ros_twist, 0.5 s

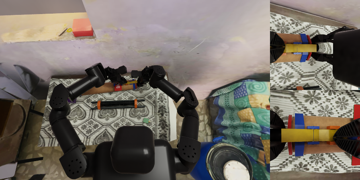R 544 -60 45, -2 34 -94, 100 8 0, 26. L 538 53 106, 5 -51 -86, -100 -8 -1, 0. Camera 72 -13 1153, 35 -1 -94, -4 -100 -1

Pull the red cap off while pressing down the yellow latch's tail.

right_twist: {linear: {x: 0.002, y: -0.017, z: 0.001}, angular: {x: 0.00, y: 0.00, z: 0.00}}
right_gripper: {position: 0.009}
left_twist: {linear: {x: 0.000, y: 0.000, z: 0.000}, angular: {x: 0.00, y: 0.00, z: 0.00}}
left_gripper: {position: 0.000}
